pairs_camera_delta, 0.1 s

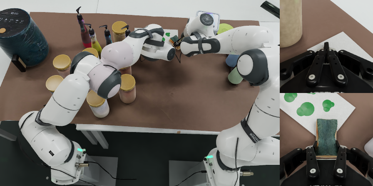R 246 -311 1326, -21 11 97, 82 -52 23, 46. L -15 -351 1354, -53 -43 73, 68 -73 7, 0. Camera 1077, 0 -44 -90

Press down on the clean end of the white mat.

R: position x=-4 y=+1 z=+16 rotation rx=+0.2 ry=-0.9 rz=+0.3 grip=-24 | L: position x=+0 y=+7 z=+10 rotation rx=-0.4 ry=+0.3 rz=-0.2
